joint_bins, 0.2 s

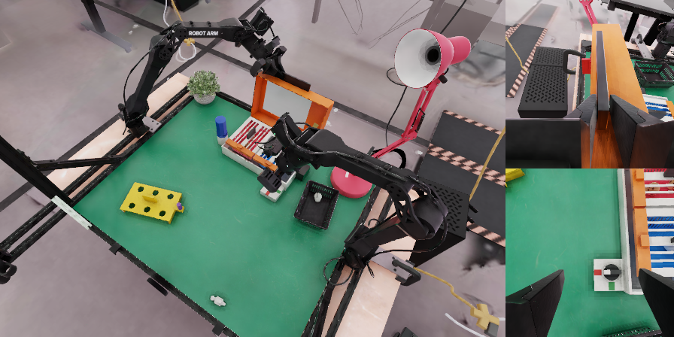R joints -9 78 64 -46 -3 -5, 46 -128 184, 3 50 -86, 100 -4 0, 63. L joints 56 127 113 -32 53 28, 378 36 236, -10 -91 -41, -98 2 19, 11. Camera -389 -344 914, 46 31 -83, 55 -83 0

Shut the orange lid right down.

128 128 128 128 128 128 206 119 98 85 158 111 135 33
